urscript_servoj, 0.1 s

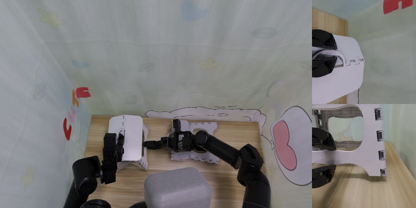R joints -54 -24 87 -68 -127 35 8, 384 128 61, -1 90 -45, 1 -45 -90, 33. L joints 15 31 13 -152 87 67 67, 386 252 235, 78 6 -62, 3 -100 -7, 16. Camera 65 39 1276, 43 3 -90, 5 -100 -1
servoj([-0.9417, -0.4211, 1.5248, -1.1857, -2.2210, 0.6140, 0.1406]) # right
rq_move(163) # right
servoj([0.2682, 0.5334, 0.2315, -2.6476, 1.5136, 1.1771, 1.1655]) # left
rq_move(212) # left

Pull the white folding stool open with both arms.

servoj([-0.9258, -0.3959, 1.5313, -1.1491, -2.2077, 0.6066, 0.1728]) # right
rq_move(255) # right
servoj([0.2706, 0.5327, 0.2031, -2.6530, 1.4675, 1.1773, 1.1484]) # left
rq_move(255) # left
